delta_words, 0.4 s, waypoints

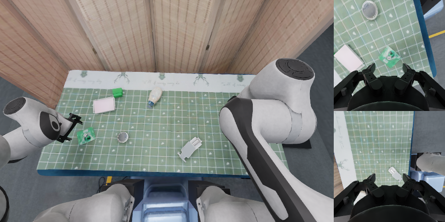R 253 557 184, 0 100 -2, -5 -2 -100, 85. L -492 746 195, 1 100 0, -42 1 -91, 85. Camera 870, 0 92 38, 100 0 0

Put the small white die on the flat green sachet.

L left 2 down 1 away 1 tipnear 1 open 1
